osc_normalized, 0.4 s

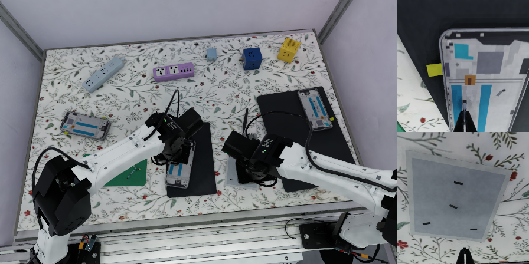R 185 -164 56, -2 -2 -100, 0 -100 2, 2. L 265 65 31, -2 1 -100, -24 -97 0, 2. Camera 62 1 790, 36 -2 -93, -8 -100 0

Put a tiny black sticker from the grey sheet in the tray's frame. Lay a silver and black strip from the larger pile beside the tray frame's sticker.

[0.000, 0.000, 0.000, 0.000, 0.000, 0.000, 0.97, 0.000, -0.002, -0.003, 0.000, 0.000, 0.000, 1.00]
